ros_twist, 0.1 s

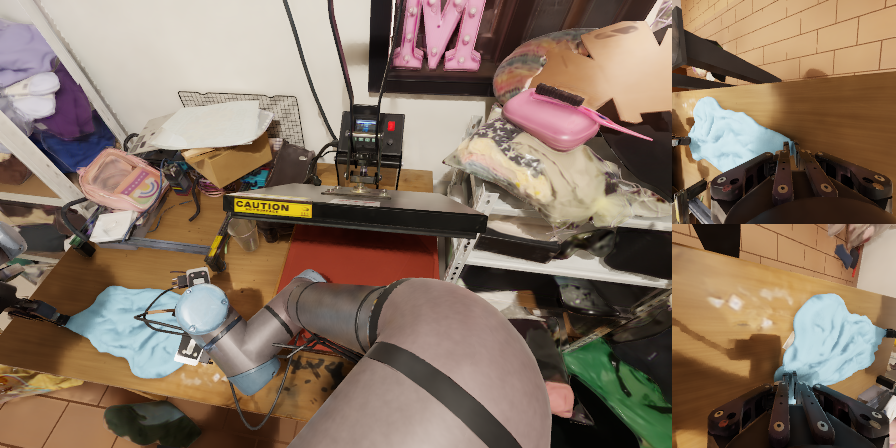R 328 379 29, 25 42 -87, 3 90 44, 8. L 296 740 25, 6 -44 -90, 3 90 -43, 9. Camera 73 1 752, 61 11 -78, 11 -99 -5

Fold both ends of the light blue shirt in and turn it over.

right_twist: {linear: {x: 0.001, y: -0.006, z: 0.036}, angular: {x: 0.00, y: 0.00, z: 0.00}}
right_gripper: {position: 0.000}
left_twist: {linear: {x: 0.001, y: -0.017, z: 0.040}, angular: {x: 0.28, y: -0.03, z: 0.00}}
left_gripper: {position: 0.000}
